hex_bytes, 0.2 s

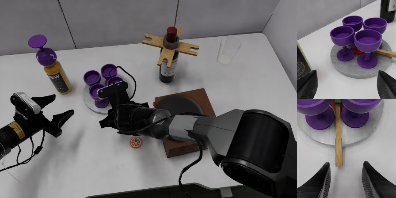R -83 626 323, -22 84 50, 91 -1 42, 36. L -262 589 327, 52 39 75, 79 9 -60, 70. Camera 694, 0 86 51, 100 0 0

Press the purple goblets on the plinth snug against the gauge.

7FD803804800800800A1981480180C80A80B82345F
